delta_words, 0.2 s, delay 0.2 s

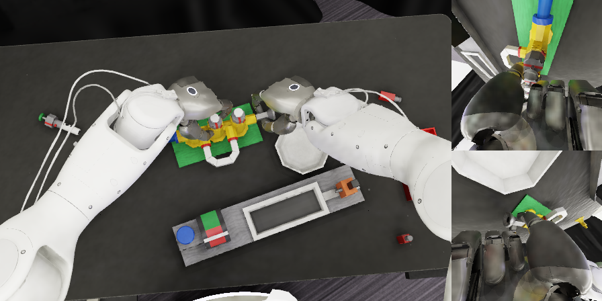R 79 914 309, -30 95 -7, 24 0 -97, 9, tips -44 -90 193, -43 -106 194, -28 -76 99, -8 -78 92, 10 -84 81. L -24 885 283, 16 98 -8, 51 -1 86, 30, tips -44 81 199, -43 121 200, -19 77 101, 2 79 94, 19 86 84. Camera 956, 0 97 25, 100 0 0

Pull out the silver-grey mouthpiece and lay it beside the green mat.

R right 7 away 1 close 9 L right 0 tipaway 0 close 30
